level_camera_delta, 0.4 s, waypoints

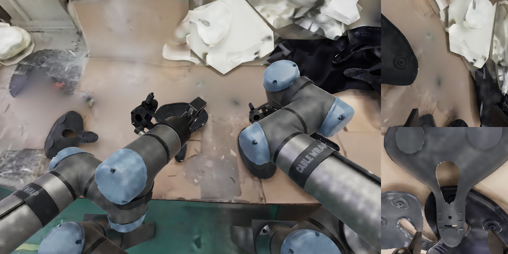R 322 617 284, 41 91 -4, -16 12 98, 80. L 0 471 274, 40 58 71, 50 -79 37, 86. Camera 753, -3 89 45, 100 3 0

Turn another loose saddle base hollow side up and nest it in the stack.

R539582495500499499501 L500500500500500500499
